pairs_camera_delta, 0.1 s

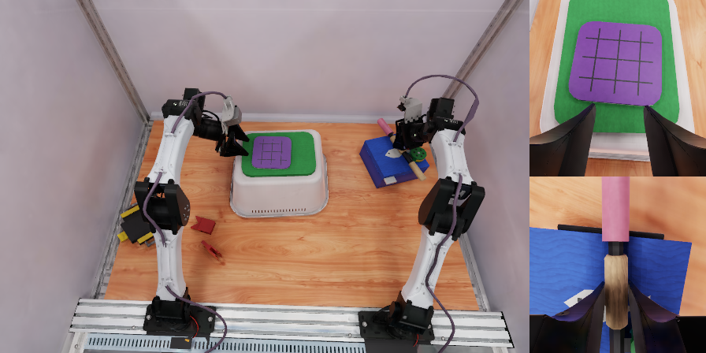R 468 -116 1067, -22 -12 97, 94 -29 18, 22. L -59 -95 923, 93 18 31, 0 86 -51, 48. Camera 970, -1 -51 -86

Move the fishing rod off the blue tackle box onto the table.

R: position x=+0 y=-9 z=-22 rotation rx=-0.3 ry=-0.1 rz=+0.0 grip=-22 | L: position x=+0 y=+0 z=-4 rotation rx=+0.2 ry=+0.3 rz=-0.1 grip=-1
